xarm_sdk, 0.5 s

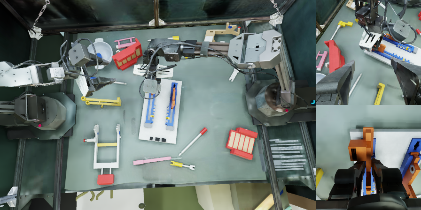R 98 29 57, -28 6 -96, -16 -99 -2, 8. L 87 170 241, 28 -78 -56, -93 -35 2, 63. Camera -204 20 861, 26 -1 -97, -6 -100 -1
right.set_servo_cartesian([97.9, 29.1, 56.6, -179.0, 16.4, -9.2])
right.set_gripper_position(107)
left.set_servo_cartesian([87.2, 170.2, 240.8, 177.6, -56.0, -67.3])
left.set_gripper_position(846)

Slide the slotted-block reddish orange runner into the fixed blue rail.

right.set_servo_cartesian([119.9, 25.1, 44.7, -179.8, 16.1, -9.8])
right.set_gripper_position(0)
left.set_servo_cartesian([87.2, 170.2, 240.8, 177.4, -56.0, -67.1])
left.set_gripper_position(850)
